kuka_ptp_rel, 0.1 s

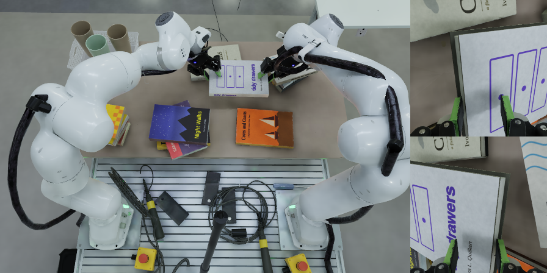R joints 23 -4 -14 -128 36 122 -13, 496 -225 138, -2 53 -85, 3 -85 -53, 46. L joints -20 11 -14 -113 -30 135 -12, 504 -15 139, -1 -47 -88, -2 -88 47, 45. Camera -215 16 1171, 40 0 -92, 0 -100 0

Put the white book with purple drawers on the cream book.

R: PTP_REL {A1 0.15, A2 2.66, A3 0.20, A4 3.01, A5 0.04, A6 -0.65, A7 0.09}
R: GRIP(46.0)
L: PTP_REL {A1 0.74, A2 0.86, A3 0.35, A4 0.81, A5 -0.57, A6 -0.25, A7 0.86}
